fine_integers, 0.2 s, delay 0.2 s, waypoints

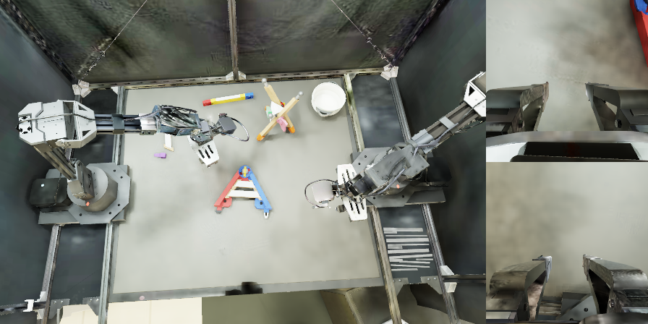R -94 -275 126, -2 17 -99, 100 9 0, 33. L 96 119 75, 0 -2 -100, -89 -46 1, 38. Camera -283 1 1022, 34 -1 -94, -5 -100 -1
-9423,-27498,12589,-20296,-22202,-1719,3334,9595,11870,7468,26744,-16193,219,3807

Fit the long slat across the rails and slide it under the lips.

-9383,-27511,12565,-20300,-22208,-1760,3411,13107,15645,7213,28265,-13365,259,3836
